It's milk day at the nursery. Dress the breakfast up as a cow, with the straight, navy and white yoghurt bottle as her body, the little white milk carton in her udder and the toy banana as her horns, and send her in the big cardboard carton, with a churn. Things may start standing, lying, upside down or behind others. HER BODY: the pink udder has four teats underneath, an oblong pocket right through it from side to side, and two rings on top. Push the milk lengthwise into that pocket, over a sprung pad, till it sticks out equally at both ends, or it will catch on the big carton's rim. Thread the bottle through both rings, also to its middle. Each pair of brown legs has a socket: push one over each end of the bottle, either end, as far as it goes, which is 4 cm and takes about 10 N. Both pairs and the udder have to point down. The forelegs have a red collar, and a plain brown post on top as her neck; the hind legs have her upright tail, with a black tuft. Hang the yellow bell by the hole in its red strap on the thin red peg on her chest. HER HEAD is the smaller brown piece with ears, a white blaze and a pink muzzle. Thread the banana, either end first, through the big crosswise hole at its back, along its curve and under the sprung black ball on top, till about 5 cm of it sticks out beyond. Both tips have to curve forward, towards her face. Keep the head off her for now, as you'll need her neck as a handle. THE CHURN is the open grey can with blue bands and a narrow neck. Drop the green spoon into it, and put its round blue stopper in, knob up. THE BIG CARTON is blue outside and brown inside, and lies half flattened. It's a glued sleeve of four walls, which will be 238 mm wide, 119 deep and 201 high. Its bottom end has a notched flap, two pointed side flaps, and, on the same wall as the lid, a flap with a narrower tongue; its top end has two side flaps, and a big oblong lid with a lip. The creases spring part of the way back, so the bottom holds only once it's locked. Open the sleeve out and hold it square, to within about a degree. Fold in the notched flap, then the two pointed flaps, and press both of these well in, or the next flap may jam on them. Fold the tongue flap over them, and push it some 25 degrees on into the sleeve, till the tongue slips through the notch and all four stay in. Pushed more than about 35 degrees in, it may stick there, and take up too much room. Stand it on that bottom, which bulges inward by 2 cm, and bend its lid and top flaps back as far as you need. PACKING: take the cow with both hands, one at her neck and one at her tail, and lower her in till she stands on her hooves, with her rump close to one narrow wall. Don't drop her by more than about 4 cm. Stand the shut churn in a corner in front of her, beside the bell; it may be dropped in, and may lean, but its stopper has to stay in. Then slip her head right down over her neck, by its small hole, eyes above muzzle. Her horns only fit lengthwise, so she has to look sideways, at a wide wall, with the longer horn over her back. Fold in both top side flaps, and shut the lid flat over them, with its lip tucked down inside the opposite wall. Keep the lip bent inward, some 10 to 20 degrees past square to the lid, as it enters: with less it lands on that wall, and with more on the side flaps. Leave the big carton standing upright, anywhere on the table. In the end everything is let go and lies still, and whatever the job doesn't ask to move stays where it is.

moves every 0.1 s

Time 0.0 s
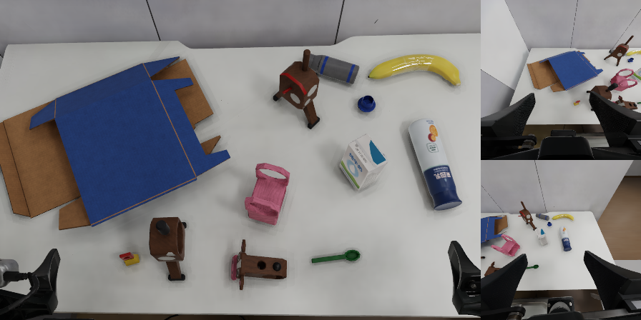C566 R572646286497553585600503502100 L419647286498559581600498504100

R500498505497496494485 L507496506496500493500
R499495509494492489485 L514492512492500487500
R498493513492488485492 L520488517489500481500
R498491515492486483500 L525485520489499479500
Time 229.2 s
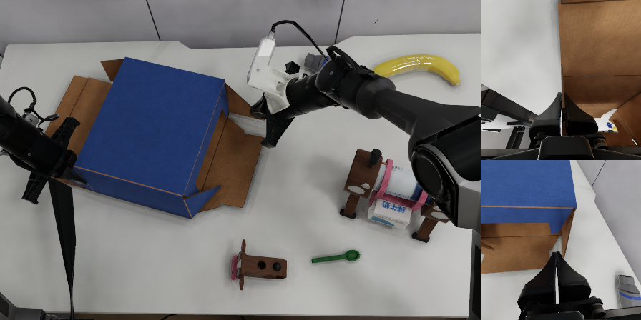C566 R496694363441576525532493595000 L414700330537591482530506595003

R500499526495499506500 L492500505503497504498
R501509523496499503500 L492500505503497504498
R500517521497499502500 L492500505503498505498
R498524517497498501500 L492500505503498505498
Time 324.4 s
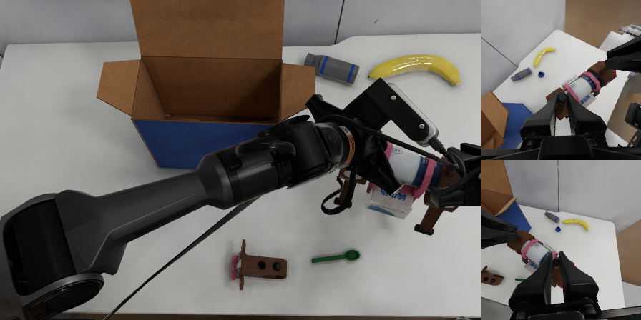C566 R567648319480564574596499527012 L544651327552574544563502422016

R486464494501496500490 L485465488500496500490
R483464494502496500490 L483466488500496500490
R482464494502496500490 L482466488501495500490
R480465494502496501490 L480468488501495499490
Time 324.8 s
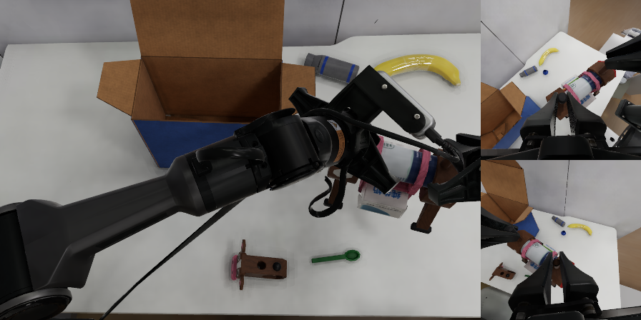C566 R560635316475565572594499533012 L536638323548575546567502426016

R479466494502496501490 L479469488501495499490
R476468494502496501490 L476471488501495499490
R474470495502496501490 L475473488501495499490
R473473496502496501490 L473476489501494499490
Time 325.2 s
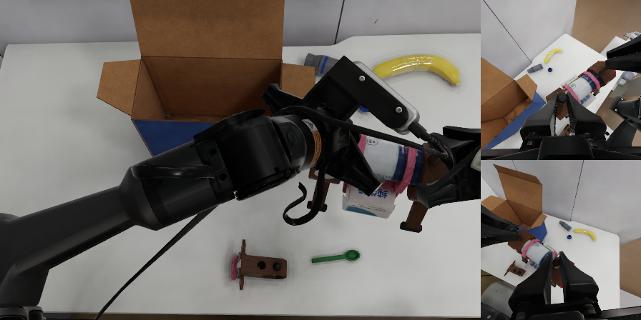C566 R551625313470564571592499539012 L528627319546574549571502429016

R473474498502496500490 L472478490501494499490
R470476500502496500490 L470481492501494500490
R468477501502497500490 L469483494502494500490
R466479503502497500490 L467485496502495500490
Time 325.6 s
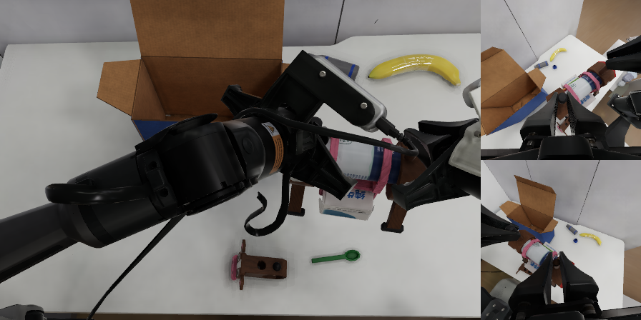C566 R543618311466564570590499544012 L518620316544574551574502433016

R465480504503497500490 L466486497502495501490
R463482505503496500490 L465488499502495501490
R462483506503497500490 L464490501502495501490
R461485508503497500490 L463492503501495501490
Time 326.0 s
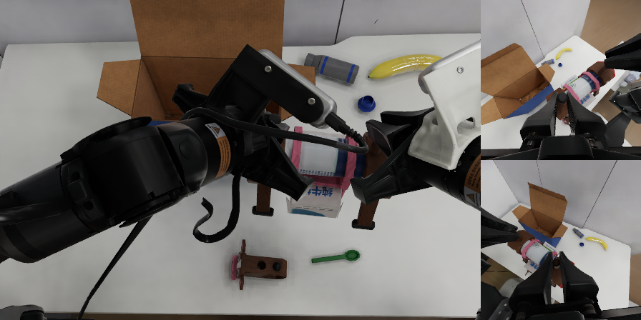C566 R530611311463564567588500548012 L505613314542573554578502437016

R460486510504497500490 L462494506501495501490
R459489512504497500490 L463495508502496501490
R460490513504497499490 L464496509502497501490
R460492516504497499490 L464497512501497501490
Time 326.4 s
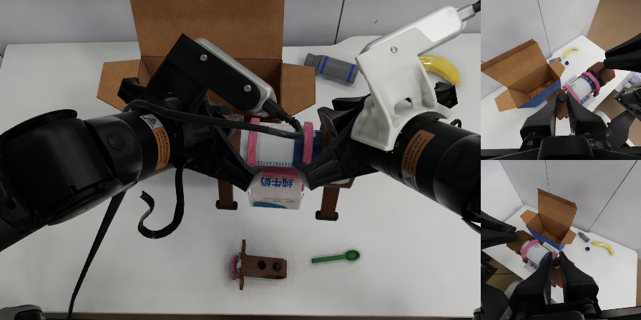C566 R518609314462564566587501549012 L493611315539573556580503440016

R459493518504497499490 L464499515
R460495521504497499490 L465501518501498501490
R461496523504497499490 L467502520
R464497526504497499490 L470504524
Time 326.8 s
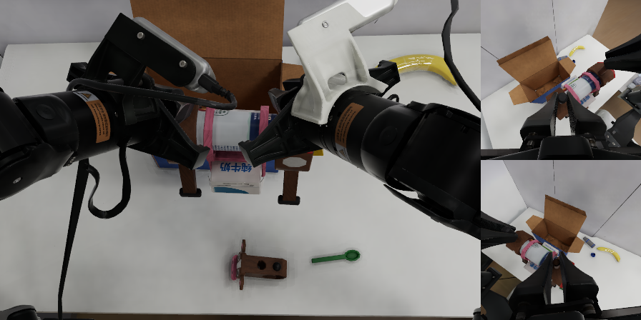C566 R505608319461564566586501551012 L480609320538573557582502443016

R467498529505497499490 L473504527502500501490
R470499532505497499490 L476505531
R472500534505497499490 L478506533
R475501536505498499490 L481507535
